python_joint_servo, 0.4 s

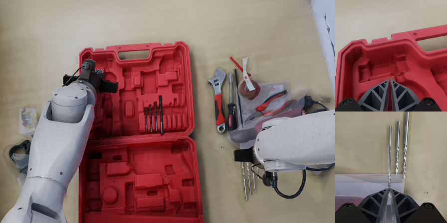R joints 30 -56 -82 -114 -20 -1 21, 339 -268 71, 17 -2 -99, 15 99 0, 1. L joints 44 -81 -44 -36 -37 25 -3, 665 88 32, 69 -25 -68, -35 -94 0, 2. Camera 110 4 1101, 36 -7 -93, -19 -98 0
right.servo_j([0.527, -0.979, -1.435, -1.984, -0.352, -0.022, 0.361])
right.gripper.move(0.001)
left.servo_j([0.762, -1.407, -0.775, -0.626, -0.638, 0.432, -0.058])
left.gripper.move(0.002)

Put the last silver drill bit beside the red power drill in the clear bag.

right.servo_j([0.339, -0.983, -1.420, -1.888, -0.392, 0.051, 0.311])
right.gripper.move(0.000)
left.servo_j([0.772, -1.405, -0.773, -0.618, -0.638, 0.440, -0.056])
